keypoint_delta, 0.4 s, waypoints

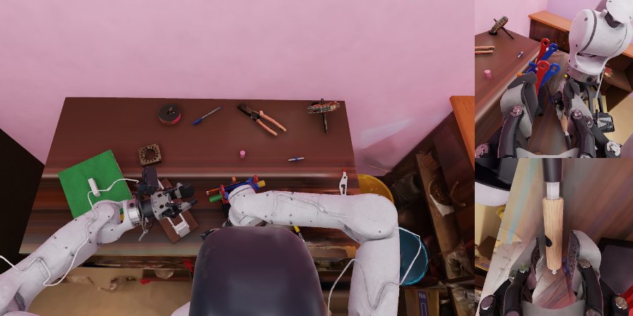R 2 1087 258, -16 98 -8, -47 0 88, 35. L -117 884 317, 95 -1 30, 29 -27 -92, 30. Camera 1111, 1 90 45, 100 -1 0

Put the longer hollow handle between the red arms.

R500511501486500532520501471 L500500500501499496499501504
